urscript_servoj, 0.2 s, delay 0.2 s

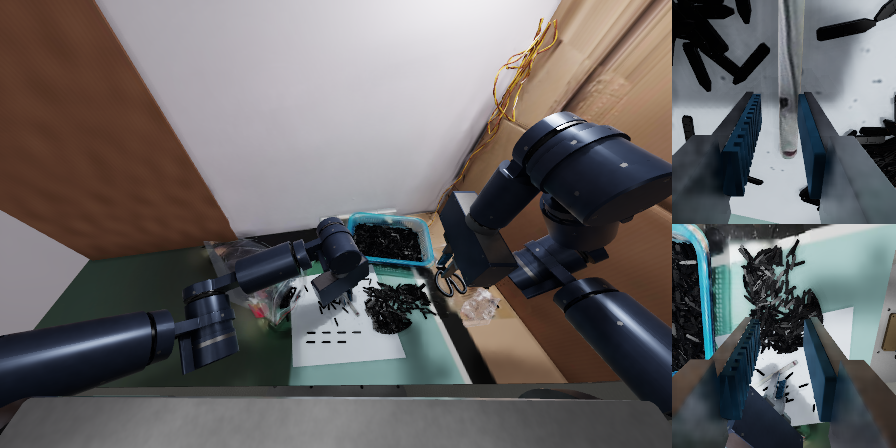R joints 165 -90 42 106 85 -134 8, 379 -241 266, -1 -1 -100, -100 0 1, 24. L joints -121 -122 155 -57 -28 93 -106, 389 -31 28, -16 -14 -98, 57 -82 3, 20. Torso joints 551. Base. Head 0 51. Camera 154 1 703, 62 0 -78, 0 -100 0
servoj([2.8850, -1.5731, 0.7398, 1.8441, 1.4836, -2.3464, 0.1470]) # right
rq_move(189) # right
servoj([-2.1147, -2.1311, 2.7036, -0.9876, -0.4865, 1.6155, -1.8486]) # left
rq_move(200) # left
set_torso([0.551])
set_base([0.000, 0.000, 0.0000])
set_head([0.0003, 0.8975])

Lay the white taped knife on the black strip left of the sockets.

rq_move(187) # right
servoj([-2.1274, -2.1388, 2.6781, -0.9448, -0.5042, 1.5919, -1.8199]) # left
rq_move(199) # left
set_base([0.000, 0.000, -0.0003])
